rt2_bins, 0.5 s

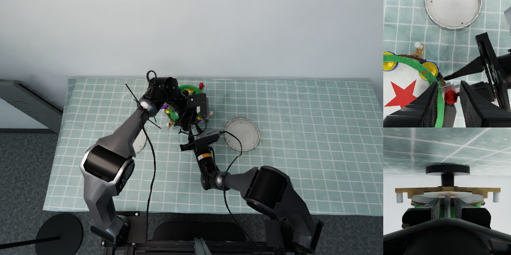R 361 49 72, 93 30 -23, -31 95 0, 22. L 371 47 143, 1 -39 -92, -100 -2 -1, 27. Camera 36 50 851, 39 1 -92, 2 -100 0

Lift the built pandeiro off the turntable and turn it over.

0 129 128 129 128 128 128 194 129 127 128 128 126 127 185
